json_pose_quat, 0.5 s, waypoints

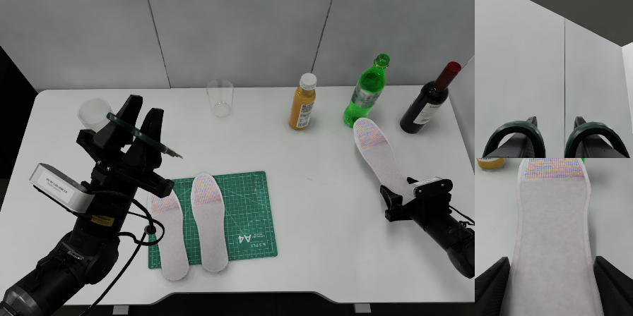R 349 -341 85, 82 27 -50, 32 -95 1, 59. L 272 137 491, 67 -42 62, -54 -84 2, 26. Camera 21 17 855, 46 1 -89, 1 -100 -1
{"right": {"position": [0.349, -0.341, 0.085], "rotation": [0.078, -0.855, -0.142, -0.492], "gripper": 0.059}, "left": {"position": [0.272, 0.137, 0.491], "rotation": [0.259, 0.421, -0.116, 0.861], "gripper": 0.026}}

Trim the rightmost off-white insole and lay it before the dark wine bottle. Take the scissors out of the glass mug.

{"right": {"position": [0.315, -0.437, 0.064], "rotation": [0.014, -0.873, -0.021, -0.487], "gripper": 0.019}, "left": {"rotation": [0.259, 0.421, -0.116, 0.862], "gripper": 0.005}}
